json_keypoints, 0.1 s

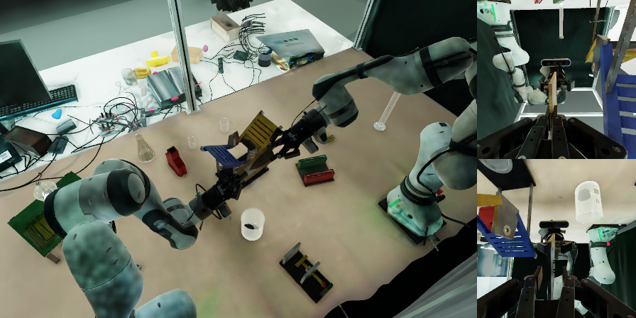R 340 -48 287, -2 93 -37, -100 -2 0, 35. L 339 65 242, 2 -91 42, 100 2 0, 6. Camera -189 381 1154, 52 -29 -80, -49 -87 0
{"right": {"points": [342.2, -158.9, 331.6, 367.5, -47.1, 286.7, 312.2, -48.1, 286.8]}, "left": {"points": [336.1, 173.7, 191.9, 351.5, 65.1, 242.3, 326.0, 64.5, 242.3]}}

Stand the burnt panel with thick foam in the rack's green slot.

{"right": {"points": [342.8, -159.6, 331.8, 350.7, -47.8, 287.7, 330.7, -48.2, 287.7]}, "left": {"points": [336.2, 173.8, 192.0, 348.9, 65.2, 242.4, 328.9, 64.7, 242.4]}}
